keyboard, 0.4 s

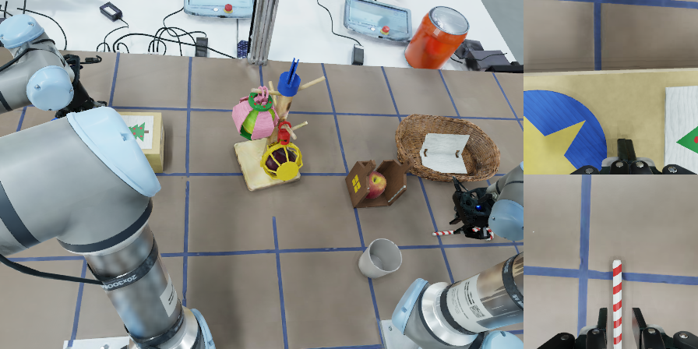R 686 904 406, 0 100 0, -14 0 99, 25. L -324 836 598, 21 98 2, 97 -21 9, 1. Camera 954, 12 86 50, 99 -14 0

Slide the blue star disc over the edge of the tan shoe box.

L> a1 f3 x1
